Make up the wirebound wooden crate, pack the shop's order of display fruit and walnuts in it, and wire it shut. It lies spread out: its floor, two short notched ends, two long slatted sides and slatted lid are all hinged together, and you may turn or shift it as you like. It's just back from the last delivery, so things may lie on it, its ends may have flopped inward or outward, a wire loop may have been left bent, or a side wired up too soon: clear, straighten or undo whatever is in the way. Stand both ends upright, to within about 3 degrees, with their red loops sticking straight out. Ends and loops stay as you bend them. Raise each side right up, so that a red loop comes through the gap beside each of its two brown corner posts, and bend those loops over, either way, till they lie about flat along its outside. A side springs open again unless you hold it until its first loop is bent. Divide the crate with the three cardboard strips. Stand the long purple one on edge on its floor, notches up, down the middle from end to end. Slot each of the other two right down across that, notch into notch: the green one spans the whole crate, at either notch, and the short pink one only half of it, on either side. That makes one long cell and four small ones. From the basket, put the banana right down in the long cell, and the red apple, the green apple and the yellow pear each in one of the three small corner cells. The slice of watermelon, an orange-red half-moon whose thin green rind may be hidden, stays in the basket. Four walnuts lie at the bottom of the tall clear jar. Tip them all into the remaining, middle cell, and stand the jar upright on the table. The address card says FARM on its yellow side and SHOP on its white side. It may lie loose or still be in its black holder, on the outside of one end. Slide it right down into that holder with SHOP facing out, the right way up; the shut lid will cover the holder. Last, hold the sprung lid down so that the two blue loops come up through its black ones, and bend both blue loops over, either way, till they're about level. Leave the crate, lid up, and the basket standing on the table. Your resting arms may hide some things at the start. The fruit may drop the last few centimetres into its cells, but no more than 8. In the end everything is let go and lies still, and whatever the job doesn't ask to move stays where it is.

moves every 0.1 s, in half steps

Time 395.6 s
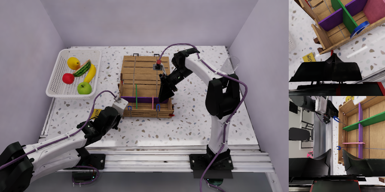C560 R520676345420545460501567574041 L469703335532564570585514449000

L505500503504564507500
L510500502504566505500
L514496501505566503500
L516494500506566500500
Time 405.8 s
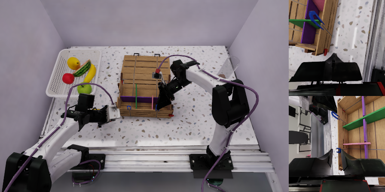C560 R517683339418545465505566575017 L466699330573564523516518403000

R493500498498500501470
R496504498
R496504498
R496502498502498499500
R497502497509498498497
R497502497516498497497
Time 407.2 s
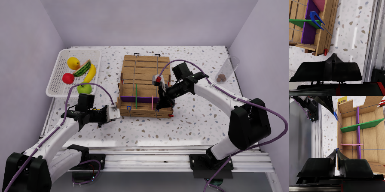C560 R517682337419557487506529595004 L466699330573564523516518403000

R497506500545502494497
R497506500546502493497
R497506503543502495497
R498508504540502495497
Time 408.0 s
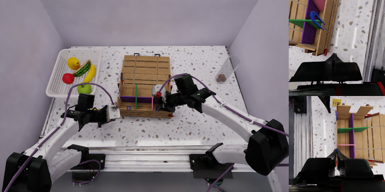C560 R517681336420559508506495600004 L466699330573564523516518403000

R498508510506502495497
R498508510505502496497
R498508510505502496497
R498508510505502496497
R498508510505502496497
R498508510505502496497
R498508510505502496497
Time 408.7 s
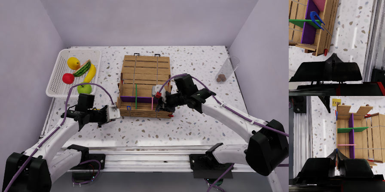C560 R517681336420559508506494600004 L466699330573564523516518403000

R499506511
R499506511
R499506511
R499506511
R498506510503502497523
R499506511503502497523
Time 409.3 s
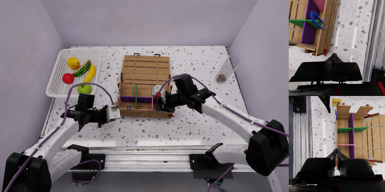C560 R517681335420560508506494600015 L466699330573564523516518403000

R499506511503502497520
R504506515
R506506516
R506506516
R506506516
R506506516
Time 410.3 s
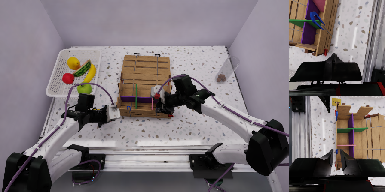C560 R516682336421560509506493600025 L466699330573564523516518403000

R501470504
R502454509497504500500
R503442513498506501500
R511446525493512504500
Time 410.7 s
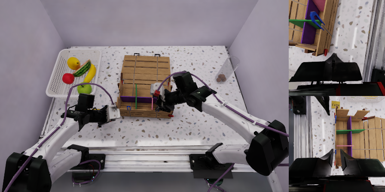C560 R516677337420560510506492599025 L466699330573564523516518403000

R520456536484520506500
R531470552474532509500
R532482562465538511500
R528490565459540516500
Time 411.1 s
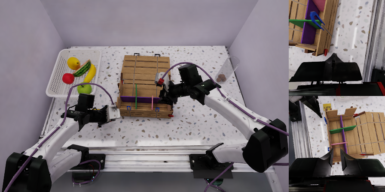C560 R520673346421559518522500598025 L466699330573564523516518403000

R527490569459540519500
R524486572461540525500
R522482576465540527500
R520482580466540528500
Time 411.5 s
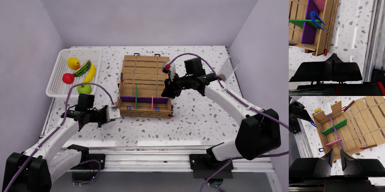C560 R526676356422558524542519589025 L466699330573564523516518403000

R520482583468540530500
R520484585469540531540
R521486587469542531540
R522488588470540533540
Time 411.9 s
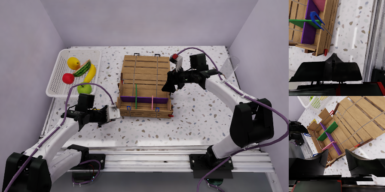C560 R530678368423555532557538573065 L466699330573564523516518403000

R522490591471540534524
R525492592473540536519
R525494592473540536509
R526496593473540536500
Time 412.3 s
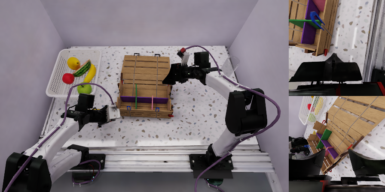C560 R535682379424551540565555552086 L466699330573564523516518403000

R527496597474540538500
R528500599475540539500
R530502598475538539500
R530504598477538541500
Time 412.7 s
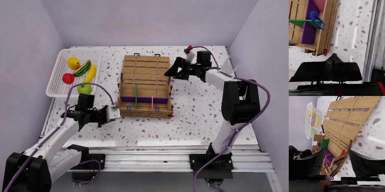C560 R540688392426547548564571529086 L466699330573564523516518403000

R531506599478538539500
R522494576487528532500
R522496573487526532500
R522494573489524530500
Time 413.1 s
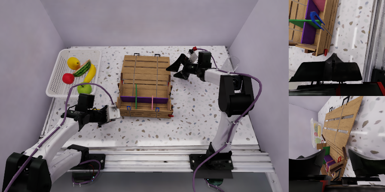C560 R543693401428543555557582511086 L466699330573564523516518403000

R521492569492522525500
R519502563492520522500
R513502552493518519500
R510498552496516517500
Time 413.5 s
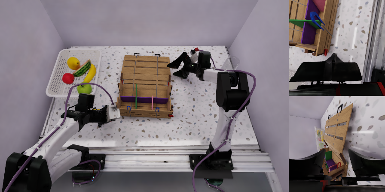C560 R544696408429540558549587500086 L466699330573564523516518403000

R503498544499514514500
R500498537502512509500
R497496531504508507500
R495494528504506505500
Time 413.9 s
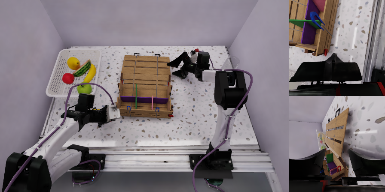C560 R544698411430539560546589496086 L466699330573564523516518403000

R494496524505506503500
R490496522504504502500
R486494520506504500500
R487496516
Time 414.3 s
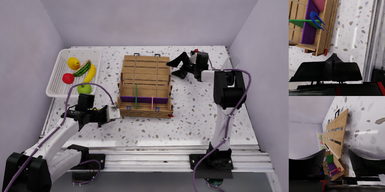C560 R543699412431538561545589495086 L466699330573564523516518403000

R490496516
R496494517
R499494517
R499494514
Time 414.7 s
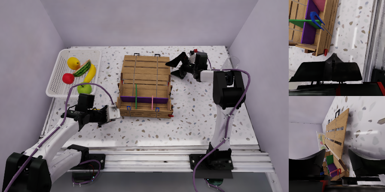C560 R542699412431538562545589495086 L466699330573564523516518403000

R499494514
R499494514
R499494514
R499494514
R499494514
R498494513
R498492510
R498492507
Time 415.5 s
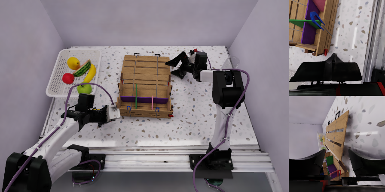C560 R542699413431538562545589495086 L466699330573564523516518403000

R498494504
R498494504
R500494503
R500496503
R500496503
R498496501
R498496501
R498496501
R500496503
R498496501
R500496503
R498496501
R498496501
R500496503
R500496503 L492492499
L482486497
R497498503 L471474503494494500500
R494498502 L462464511490492498500
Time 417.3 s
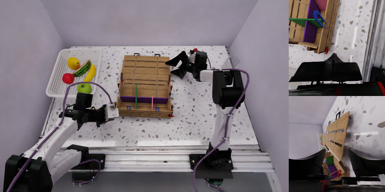C560 R542699413432537563545589496086 L464697330572565525518517403000

R483500504 L465464527481484495500
R474500503502500499500 L468472537469480495500
R465490506506498498500 L477486548461474494500
R462480508509496498500 L484490558455468493500
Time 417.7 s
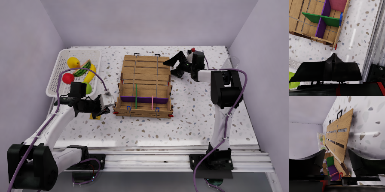C560 R538698413431537562545589497086 L460692339571566525527507404000

R470460507519490497500 L488494563452462493500
R478446508525484495500 L487488568455456493500
R489434496533478493500 L482490572455454496500
R487420485542470488500 L477496572453450497500
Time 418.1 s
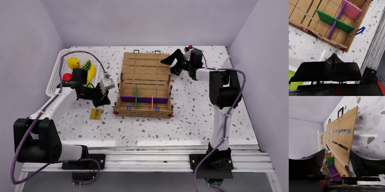C560 R535695415429535561547588505086 L459689351569568524543488410000

R487410469550466484500 L475498573452450499500
R487394456555462482500 L474500572450448500500
R485380442560460481500 L474498572450448500500
R486372428563460478500 L473498570450448500500
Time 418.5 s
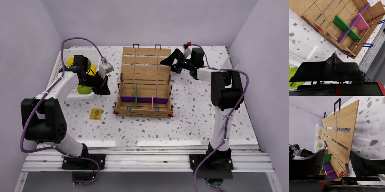C560 R534690411425531558553581525087 L458687364565571525560471425000

R484378416562460477500 L471498569452448499500
R485386414562460477500 L470500567452448499500
R485398408559462477500 L472502566450446500500
R487408404554462478500 L473502567450446500500
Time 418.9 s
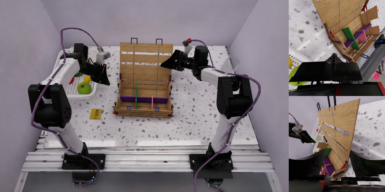C560 R533681403421528554556569546087 L457685376562574525571460443000

R487420398550462479500 L472502566450446500500
R488428395547460481500 L470502564450446500500
R489442394543460482500 L473510562453448500500
R489454391540460482500 L478516558455450499500
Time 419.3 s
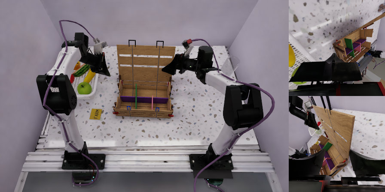C560 R533672391417527549555549567087 L455682391558578525581450470000

R491468393537460485500 L489534543459456501500
R492478394535460486500 L496544535464464501500
R494488400532462486500 L500548518473474502500
R495494405532462486500 L505546512481482503500
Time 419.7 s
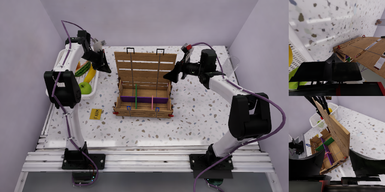C560 R533669380413526542549532581087 L455687397555580523583445490000

R495498423524470491500 L500534503488488505500
R496502427522472492500 L500524503494492505500
R496506433518474493500 L497522503497496505500
R497508432516474491500 L497522503497496505500
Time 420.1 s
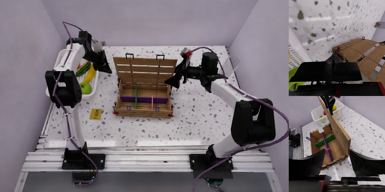C560 R533668375411526537542519589087 L456688397555581523583445494000

R498508439512478495500 L494522502497498505500
R496508443509480495500 L494522502497498505500
R498510444509480498500 L496522501497498505500
R498510444507482496500 L496522501497498505500
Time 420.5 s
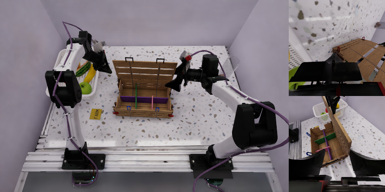C560 R533669371410526534538511592087 L456688397554581523584445495000

R498510444507482496500 L494522502497498505500
R497510447506484498500 L494522502
R497508450504484499500 L494522502
R497508456502486499500 L494522502
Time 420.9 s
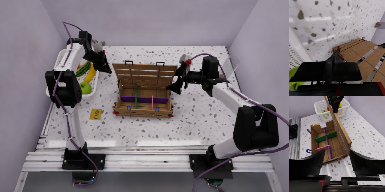C560 R534670369409527532534505594087 L456688397554581523584445495000

R498506460500488500500 L494522502
R498504463496490501500 L496520501
R498504463496490501500 L497514500
R498502463494490502500 L498508501
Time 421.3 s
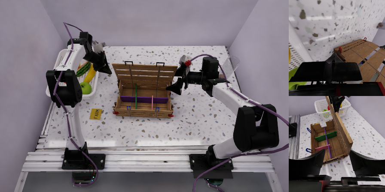C560 R534670369409527531533503594087 L455690398553582522585447496000

R496502464494490502500 L500504500
R496502464494492502500 L499504498
R496500464494492502500 L500504497
R497502466494492502500 L500504497
R497502466494492502500 L500504497
R497500466494492502500 L500504497
R497500466494492502500 L500504497
R497500466494492502500 L500504497
R497500466494492502500 L500504497
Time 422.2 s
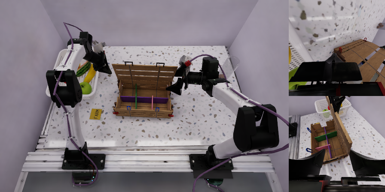C560 R534671368409527531533504594087 L455690398552582523585447496000

R497500466494492502500 L500504497
R497502469494492502500 L500504497
R497502474495494504500 L500504497
R497504484497496503500 L500504497
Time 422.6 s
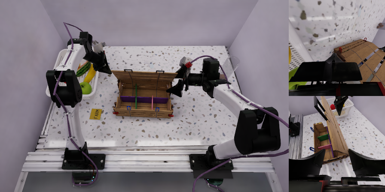C560 R533670365408527528531505595087 L455690398552582523585447496000

R498504491 L500504497
R499502496 L500504497
L500504497
L500504497
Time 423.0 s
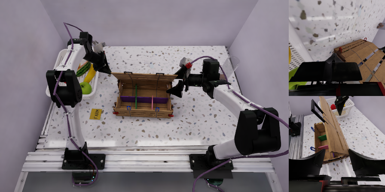C560 R533670364408527528530505595087 L455690398552582522585447496000

hold
hold
hold
hold
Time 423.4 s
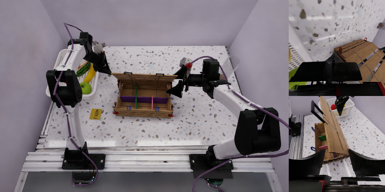C560 R533670364408527527530506595087 L455690397552582522585447496000

hold
hold
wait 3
L513502500
L527504501497502500500
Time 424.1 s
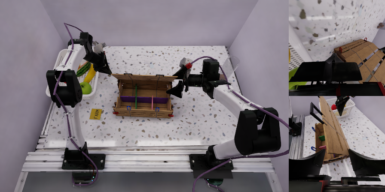C560 R533670364407526527529506595087 L456691397552582522585447496000

L555510503496504501500
L576514507493506501500
L569510510496504501500
L571508510496502501500
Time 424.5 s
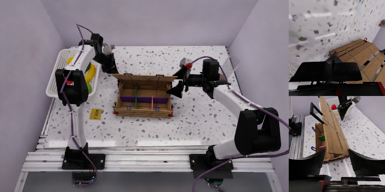C560 R533670364407526527529506595087 L467695397553583516585447495000

L569506507496500501500
L566504513497500503500
L565512508
L561518501497500503500
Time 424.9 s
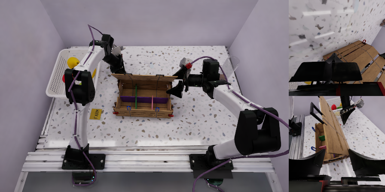C560 R533670364407526527529506595087 L478698397552584513585448494000

L541514499
L526516499
L514522498
L506520500
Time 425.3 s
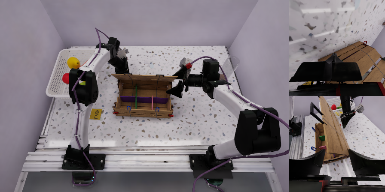C560 R533670364407526527529506595087 L483703395551585510586449496000

L504512499
L508498504509500498500
L506498500509500498500
L506488500509500498500
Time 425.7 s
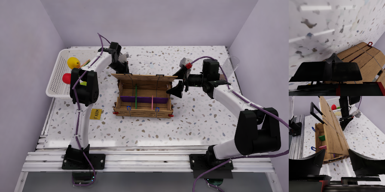C560 R533670364407526527529506595087 L484708393551586508586449498000

L504478505510498497500
L502474506512500498500
L498476504512500498500
L497478503509500498500
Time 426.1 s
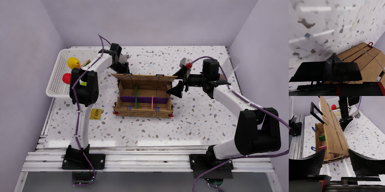C560 R533670364407526527529506595087 L484709393551585510586449497000

L497482500507500499500
L497482500
L497482500
L497482500
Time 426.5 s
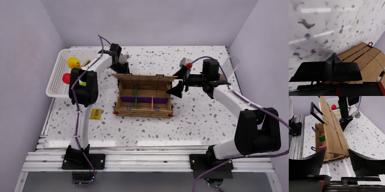C560 R533670364407526527529506595087 L484709393552585511586448496000

L497482500
L497482500
L497482500
L497482500
L497482500
L497482500
L497482500
L497482500
L497482500
L497482500
L497482500
